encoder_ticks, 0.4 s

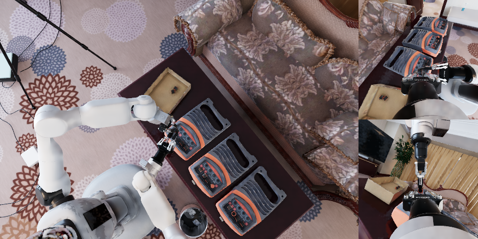R joints 29 73 -79 108 78 -8 65, 596 150 165, 90 42 -8, 41 -78 47, 23. L joints 105 59 -60 -81 -93 30 45, 596 155 170, 25 -39 -88, -88 -48 -4, 20. Camera 500 -24 1447, 11 16 -98, 84 -55 0
2380,2874,1145,3275,2933,1952,2782,23,3245,2719,1363,1122,995,2388,2556,20

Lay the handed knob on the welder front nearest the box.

2377,2871,1146,3275,2939,1956,2783,6,3234,2729,1388,1127,984,2372,2568,32
